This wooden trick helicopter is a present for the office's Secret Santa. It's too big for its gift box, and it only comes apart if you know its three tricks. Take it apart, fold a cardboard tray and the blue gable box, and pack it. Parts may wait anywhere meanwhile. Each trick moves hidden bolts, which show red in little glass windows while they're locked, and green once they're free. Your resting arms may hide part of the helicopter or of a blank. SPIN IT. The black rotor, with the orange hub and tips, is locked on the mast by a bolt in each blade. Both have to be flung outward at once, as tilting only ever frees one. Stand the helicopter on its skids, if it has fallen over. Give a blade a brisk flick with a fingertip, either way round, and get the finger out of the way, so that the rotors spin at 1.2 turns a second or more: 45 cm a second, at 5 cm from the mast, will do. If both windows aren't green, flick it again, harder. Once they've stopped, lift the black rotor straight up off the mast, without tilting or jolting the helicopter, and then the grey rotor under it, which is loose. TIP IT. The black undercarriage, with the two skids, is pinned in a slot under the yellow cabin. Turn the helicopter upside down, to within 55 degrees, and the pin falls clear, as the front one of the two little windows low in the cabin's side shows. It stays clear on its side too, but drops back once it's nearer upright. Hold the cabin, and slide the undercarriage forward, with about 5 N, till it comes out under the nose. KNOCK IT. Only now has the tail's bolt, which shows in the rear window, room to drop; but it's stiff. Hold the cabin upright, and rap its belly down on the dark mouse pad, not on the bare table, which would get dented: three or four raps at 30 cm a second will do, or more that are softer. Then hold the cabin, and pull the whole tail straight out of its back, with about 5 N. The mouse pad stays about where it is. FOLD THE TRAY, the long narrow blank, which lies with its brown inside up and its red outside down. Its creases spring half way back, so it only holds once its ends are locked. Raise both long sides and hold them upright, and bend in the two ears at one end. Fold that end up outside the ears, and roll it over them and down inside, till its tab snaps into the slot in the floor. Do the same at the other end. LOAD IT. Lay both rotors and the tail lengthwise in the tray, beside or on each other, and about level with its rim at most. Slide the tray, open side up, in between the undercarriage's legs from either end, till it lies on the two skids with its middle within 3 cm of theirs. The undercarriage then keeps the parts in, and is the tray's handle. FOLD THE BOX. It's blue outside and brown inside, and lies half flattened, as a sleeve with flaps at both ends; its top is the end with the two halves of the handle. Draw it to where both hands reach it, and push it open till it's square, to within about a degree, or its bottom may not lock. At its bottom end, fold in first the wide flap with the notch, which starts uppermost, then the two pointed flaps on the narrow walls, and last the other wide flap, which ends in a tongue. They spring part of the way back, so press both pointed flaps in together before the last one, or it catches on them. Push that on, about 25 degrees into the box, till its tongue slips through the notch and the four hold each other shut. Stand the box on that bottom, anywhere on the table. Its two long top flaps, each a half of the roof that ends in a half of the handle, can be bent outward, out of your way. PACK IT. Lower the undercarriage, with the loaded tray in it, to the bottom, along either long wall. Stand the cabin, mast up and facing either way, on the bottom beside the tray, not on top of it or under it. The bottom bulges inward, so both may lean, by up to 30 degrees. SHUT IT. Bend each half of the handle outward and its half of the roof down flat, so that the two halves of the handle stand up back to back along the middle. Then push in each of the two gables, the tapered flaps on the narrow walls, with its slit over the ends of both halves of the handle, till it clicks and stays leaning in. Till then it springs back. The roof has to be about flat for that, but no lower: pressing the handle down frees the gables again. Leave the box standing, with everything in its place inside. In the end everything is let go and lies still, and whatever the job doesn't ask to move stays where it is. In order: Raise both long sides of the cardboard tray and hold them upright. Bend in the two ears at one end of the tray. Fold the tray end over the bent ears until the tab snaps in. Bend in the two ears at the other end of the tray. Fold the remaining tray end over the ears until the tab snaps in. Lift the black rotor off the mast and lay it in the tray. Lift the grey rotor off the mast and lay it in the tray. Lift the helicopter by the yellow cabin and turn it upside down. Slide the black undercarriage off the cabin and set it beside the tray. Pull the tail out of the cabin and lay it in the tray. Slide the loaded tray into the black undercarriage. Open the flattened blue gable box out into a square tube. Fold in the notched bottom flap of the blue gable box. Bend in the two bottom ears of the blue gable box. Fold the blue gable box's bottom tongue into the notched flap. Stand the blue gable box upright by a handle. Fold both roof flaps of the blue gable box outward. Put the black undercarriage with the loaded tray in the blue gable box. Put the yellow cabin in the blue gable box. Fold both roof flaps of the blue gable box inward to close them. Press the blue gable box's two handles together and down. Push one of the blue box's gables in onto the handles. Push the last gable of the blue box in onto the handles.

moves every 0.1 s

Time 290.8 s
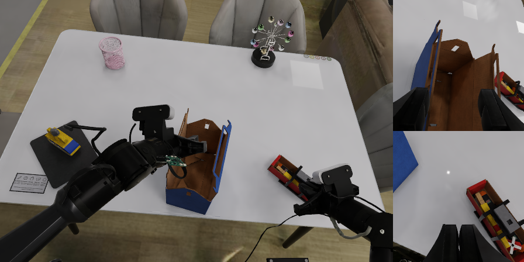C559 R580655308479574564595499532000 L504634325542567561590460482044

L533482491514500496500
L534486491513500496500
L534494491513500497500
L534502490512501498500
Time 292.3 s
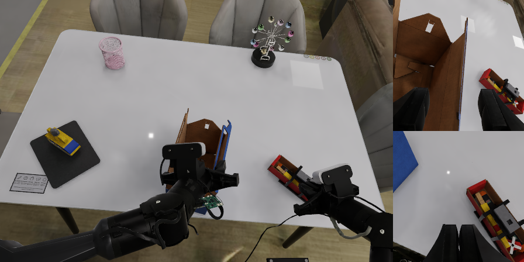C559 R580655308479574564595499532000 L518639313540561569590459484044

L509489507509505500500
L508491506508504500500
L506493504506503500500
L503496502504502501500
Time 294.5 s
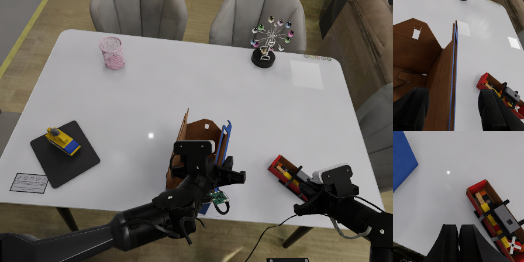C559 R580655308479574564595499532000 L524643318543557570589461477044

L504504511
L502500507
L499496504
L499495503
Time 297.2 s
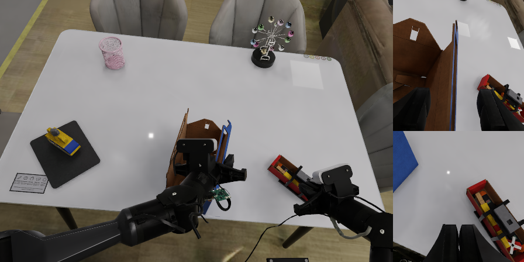C559 R580655308479574564595499532000 L525644320543556570589461477040

L499496501501500499488
L498496501501500500488
L498496501501500500488
L499496501501500500488
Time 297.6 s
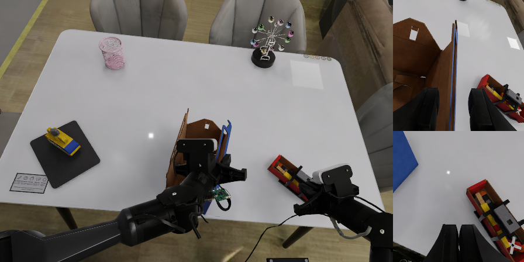C559 R580655308479574564595499532000 L525644320543556570589460477023

L498496501501500500488
L498496501501500499488
L498496501501500500490
L499496501501500500493
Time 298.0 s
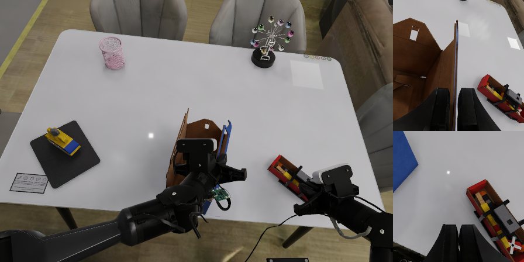C559 R580655308479574564595499532000 L525644320543556570589460477005

L499496501501500500495
L499496501
L499496501
L498496501
L498496501501500500504
L499497501
L499496501
L499496501
L499497501
L499497501
L499496501
L499497501
L501495500502500503500
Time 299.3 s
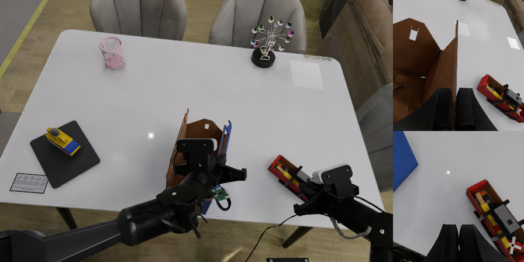C559 R580655308479574564595499532000 L525644320543556570589460477003

L504493499502500507500
L504494500503499512500
L505496498503499515500
L505498496503500516500
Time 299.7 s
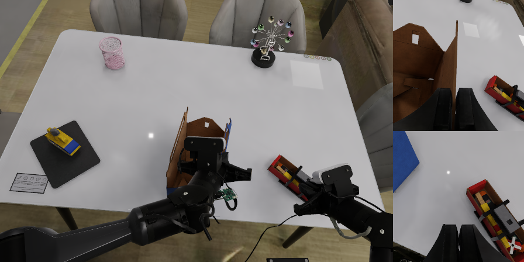C559 R580655308479574564595499532000 L527643320536558573593472476003

L504499496503500516500
L503500496502500516500
L501501496502499516500
L499502497502499515500
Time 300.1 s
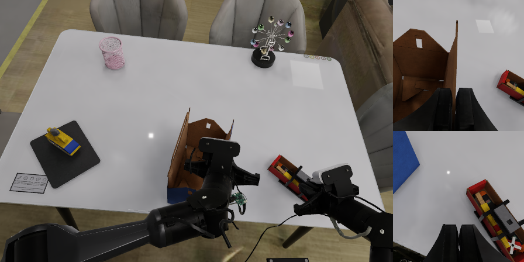C559 R580655308479574564595499532000 L529644320528561574596487475003

L496503497502499514500
L492504498501499511500
L488505499500498509500
L484506500499498506500
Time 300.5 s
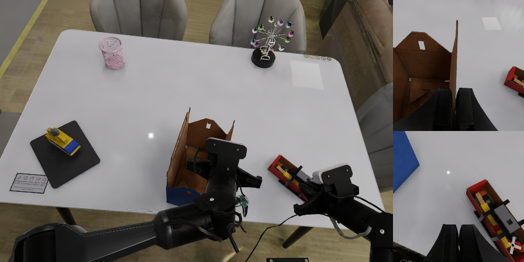C559 R580655308479574564595499532000 L529644319524562575596496473003

L482507501499498505500
L478508502499498504500
L477509502499498504500
L482509501499498504500
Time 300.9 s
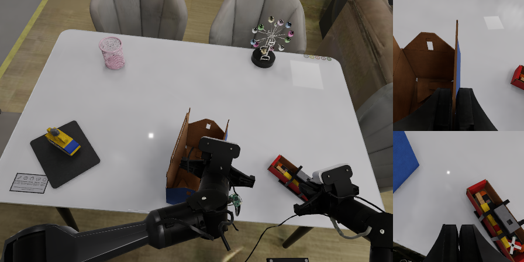C559 R580655308479574564595499532000 L525644320522562575596498473003

L487508500499498503500
L491507500499498503500
L493506499499498503500
L494505499499498502500
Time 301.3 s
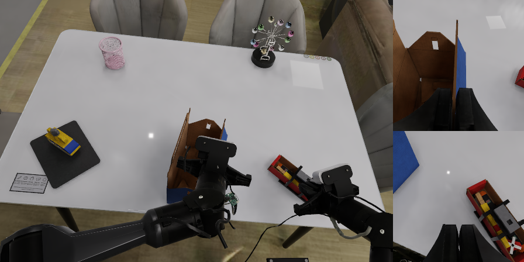C559 R580655308479574564595499532000 L523644320521562575597499474003

L494505499
L494505499
L494505499
L494505499
L494505499
L495505499
L497503499
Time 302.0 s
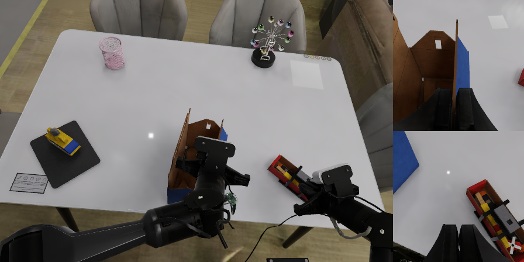C559 R580655308479574564595499532000 L522645321520562576597499475003

L498502499
L498502499
L499502498
L499502498
L499502499
L499502499
L499501498
L499502498
L499502499
L499502499
L499501498
L499501499
L499501499
L499501498500500501527
L499501498500500501527
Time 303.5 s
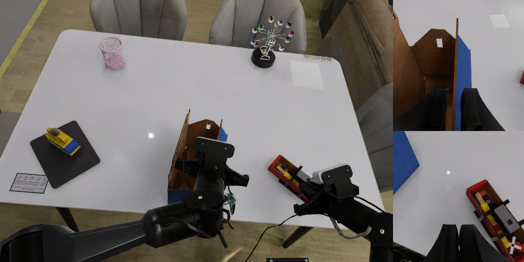C559 R580655308479574564595499532000 L522646320519563575597500476011

L499500499500500501517
L501498499
L501497499
L501497500
L501497500
L501497500
L501497500
L500482497502503498500
L500468494503505496500
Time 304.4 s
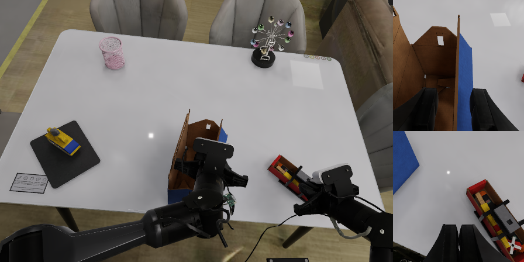C559 R580655308479574564595499532000 L522647320518564575597500476028

L499458492503507494500
L499453491504508493500
L496460494503512496500
L494469497502516499500
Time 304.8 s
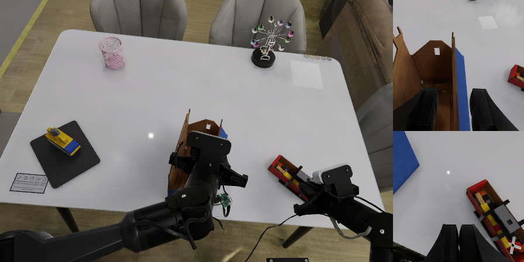C559 R580655308479574564595499532000 L520636318527561574595497469028

L493477501501520501500
L493483503501522501500
R491482514500496499500 L494488503501524502500
R482463528500492499500 L496489502501525501500
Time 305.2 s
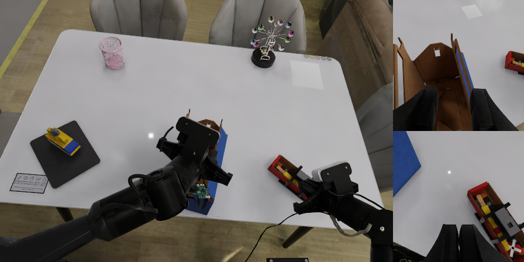C559 R579652311477574563594499535000 L514633319539566565586500448028

R472452539500490499500 L498489502501525500500
R466453541500490499500 L500488502502525499500
R458461538501490499500 L501488502502525497500
R454465536502490499500 L502488503502525495500
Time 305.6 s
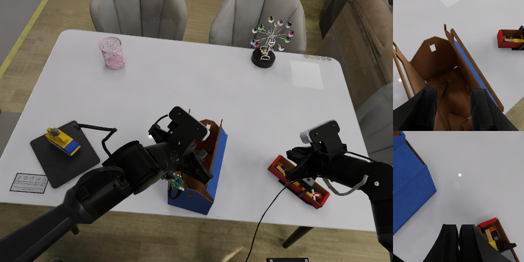C559 R569641324470575559589501545000 L509634320547571553572503431028

R448470533503490500500 L502487503503524493500
R444473532505491500500 L503488503502523492500
R440479526506491501500 L502488502502522492500
R438480524508492502500 L502488502501522492500
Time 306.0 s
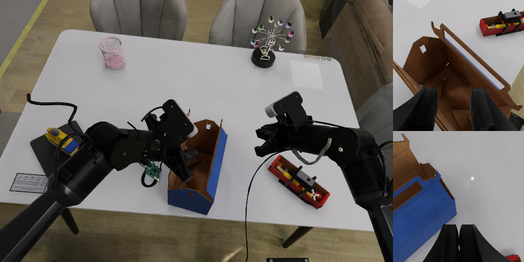C559 R547636337460575553582503558000 L505634321560572537550503413028

R437483518509493503500 L505489503501519492500
R436483514509493503500 L507489504500516492500
R444483509510494503500 L509487505500511491500
R452481506510495504500 L511486504500508491500
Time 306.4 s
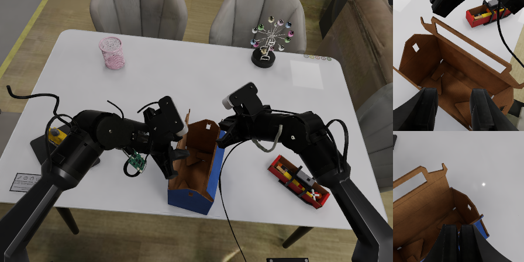C559 R525638341454574549576504565000 L501636322564573526535503406028

R468479503511497504500 L513485503500505490500
R479476502510498503500 L514485503500502490500
R492474502510500503500 L515484503500501490500
R499472502510501502500 L515484503500500490500
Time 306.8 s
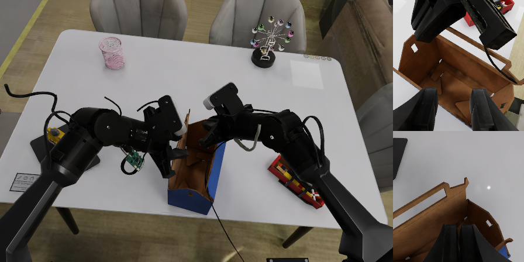C559 R517640342451573547573505568000 L501636322564573524532503405028

R504472502510501502500 L515484502500500490500
R504472502510501502500 L515485502499500490500
R505472502510501502500 L515485503499500490500
R505472502510501502500 L515485503499500490500
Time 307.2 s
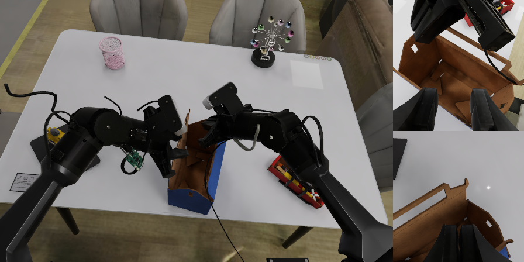C559 R517640342451573547574505568000 L501636322564573524532503405028

R505472502510501502500 L515485503499500490500
R505472502510501502500 L515485502500500490500
R505472501510501502500 L515485502500500489500
R504475500509501502500 L514485502500500489500
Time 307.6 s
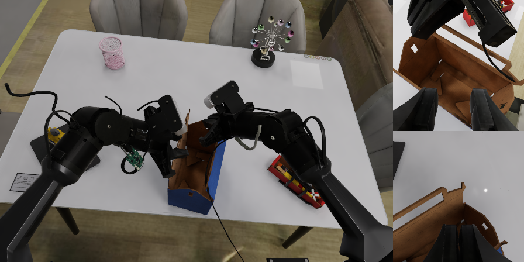C559 R517638343452572550574503567000 L501636322564573524531503405028

R503480499507500502500 L514485502499500490500
R502485499505500502500 L514485502499499490500
R502487499504500502500 L515485502499499490500
R502487499504500501500 L514485502499499490500
R502487499504500501500 L514485503499499490500
R502487499504500501500 L514485503499499490500
R502488499504500501500 L514485502499499490500
R502488499504500501500 L514485503499499490500
R502488499504500501500 L514485503499499490500
R502488499504500501500 L514485503499499490500
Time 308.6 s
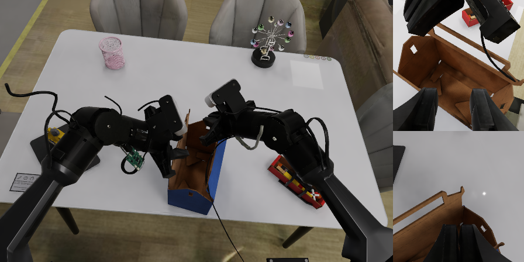C559 R517636343451570552574502567000 L501635322564573524531503405028

R502488499504500501500 L514485503499499490500
R502489499504500501500 L514485503499499490500
R501492499 L513487502499499490500
R500496500 L510489501500499492500
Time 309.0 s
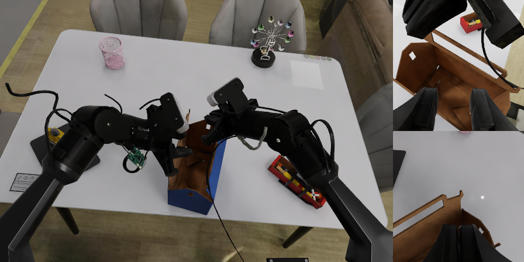C559 R518633343451568554574500567000 L503634322568570523531501405028

L507492501500500494500
L505494500500500496500
L505495500500500496500
L505495500500500497500
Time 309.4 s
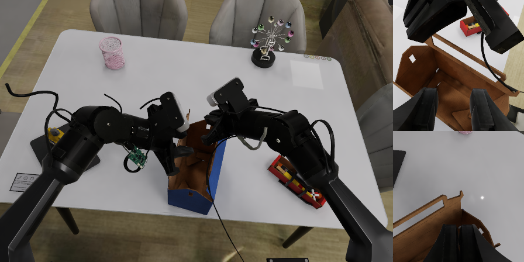C559 R518633343451568554574500567000 L504633322568569523532501405028

L505495500500500497500
R504503503 L504499494500500496495
R508506506 L503504488500499497495
R507517505 L504512489500499497490
R506528503 L507516491500500496490
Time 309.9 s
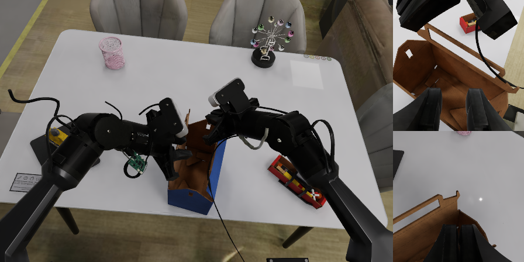C559 R519635344451567555573499568000 L503637321568569524533500406019

R504534501 L508520495501501496490
R503535501 L509521497501501496492
R507524496 L508512498501501497493
R512513491 L507503499501501497495
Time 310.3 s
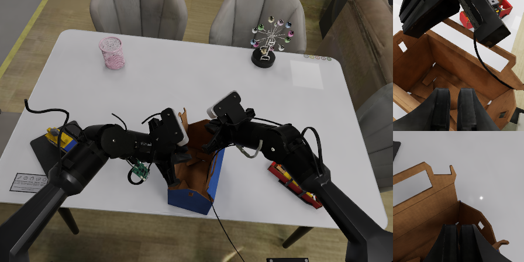C559 R519644343450568555573498568000 L504643320568569524533501406004

R516506487 L506498499500501497495
R518505486 L506498500500501497500
R518506484 L501498503
R518508483 L496499506
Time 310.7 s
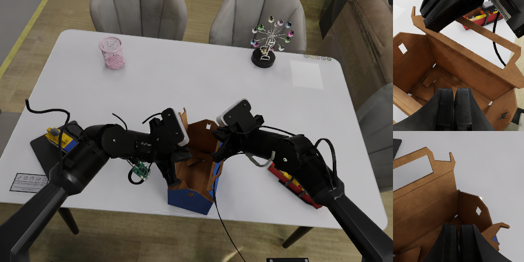C559 R524644338450567555573498568000 L504644321569568525533501405000

R518508481497500500500 L492499508
R518509481497500500500 L490499509
R514515486497500500500 L492505506498501498500
R511523489496500500500 L496510504498502498500
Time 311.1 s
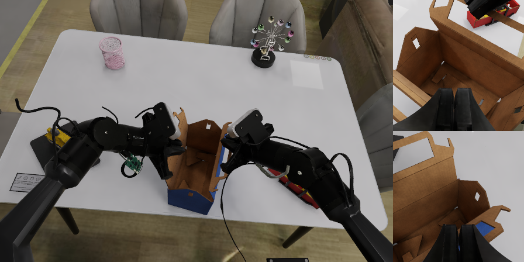C559 R529644332450566556573497569000 L500645325569568526534502406000

R508528493495501500500 L498515502498502497500
R508529494496501500500 L498519501498501497500
R508528496496501500500 L498519500498501497500
R508527498496501500500 L498517501499500497500
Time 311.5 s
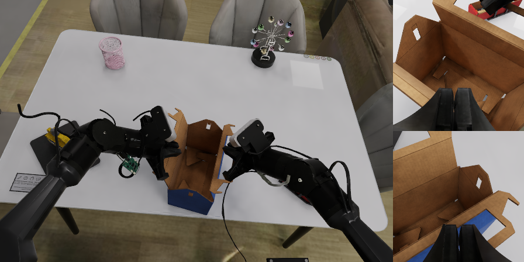C559 R531650330450566556573497569000 L498650326569568525532502405000

R507527498496501500500 L498516500499500497500
R507527498496501500500 L498516499498500497500
R511525497496500500500 L494515499498501497500
R516523496496500500500 L489514500497501497500
